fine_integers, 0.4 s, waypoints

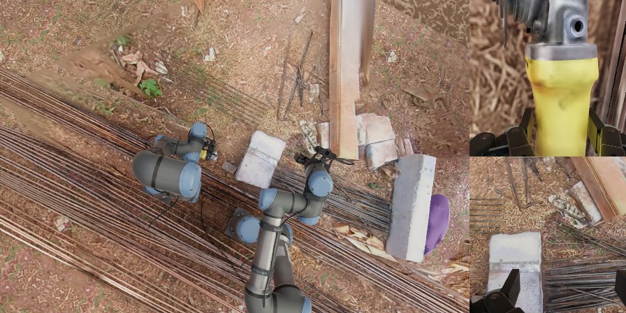R 377 -314 527, 48 -2 -88, 0 -100 2, 88. L 253 182 61, -18 -3 -98, -98 -12 18, 52. Camera 0 1 1686, 20 -2 -98, 45 -89 11
37746,-31422,52737,30232,129,7717,8760,25281,18178,6134,22428,-19914,-1734,5191

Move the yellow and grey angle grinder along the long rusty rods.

37747,-31422,52739,30232,129,7718,8760,25520,18270,7388,22480,-19957,-1710,1132
